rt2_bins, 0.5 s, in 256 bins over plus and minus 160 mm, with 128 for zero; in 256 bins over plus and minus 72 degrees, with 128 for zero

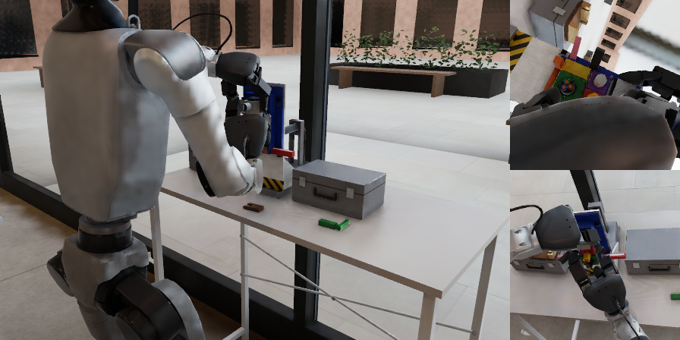R 321 0 182, 77 64 -10, -18 36 92, 76, tips -30 41 129, -32 129 127, -56 47 56. L 346 8 221, 40 -3 -92, 15 -98 10, 58, tips 14 42 127, 13 108 132, 44 34 51. Camera -389 -638 381, 72 62 -30, 65 -76 0

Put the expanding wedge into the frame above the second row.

0 129 128 129 128 128 128 41 128 128 128 128 128 128 128 128 128 130 129 129 128 127 128 220 128 128 128 128 128 128 128 128 128
